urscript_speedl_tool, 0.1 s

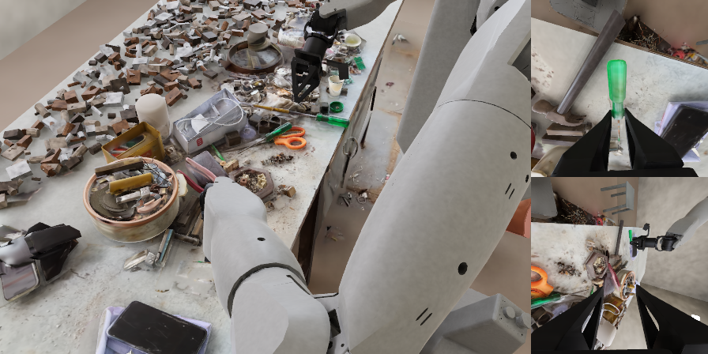R 79 689 902, -35 50 -79, -20 -86 -46, 49. L -79 836 510, 0 100 2, -14 2 -99, 20. Camera 904, 0 74 67, 100 0 0

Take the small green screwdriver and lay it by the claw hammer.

speedl(in_tool([0.003, -0.001, 0.005, -0.02, -0.01, 0.02]), a=5) # right
rq_move(113) # right
speedl(in_tool([0.010, -0.001, 0.050, 0.04, 0.04, 0.01]), a=5) # left
rq_move(255) # left
